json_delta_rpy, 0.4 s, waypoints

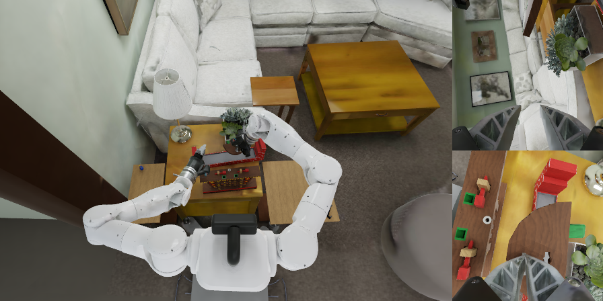R 524 -46 310, 10 33 -94, 95 25 19, 5. L 519 132 333, 92 -35 -19, -14 15 -98, 21. Camera -98 8 1389, 50 1 -87, 0 -100 -1

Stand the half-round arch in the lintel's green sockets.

{"right": {"position": {"x": 16.4, "y": 81.1, "z": 9.9}, "rotation": {"roll": 3.3, "pitch": -1.6, "yaw": 4.3}, "grip": 0.00}, "left": {"position": {"x": -7.5, "y": 8.0, "z": -10.1}, "rotation": {"roll": 10.8, "pitch": -8.5, "yaw": -1.8}, "grip": 0.18}}
